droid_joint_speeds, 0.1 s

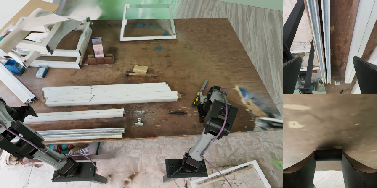R joints -27 112 74 -53 1 -28, 269 -470 13, -3 0 -100, 2 -100 0, 39. L joints 49 103 99 -86 0 -41, 214 523 175, 1 0 -100, 100 1 1, 85. Camera -120 -45 978, 53 -2 -85, -3 -100 1

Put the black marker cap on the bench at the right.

[-0.01, 0.00, 0.00, 0.00, 0.00, -0.01, 1.00, 0.00, 0.00, 0.00, 0.00, 0.00, 0.00, 0.00]
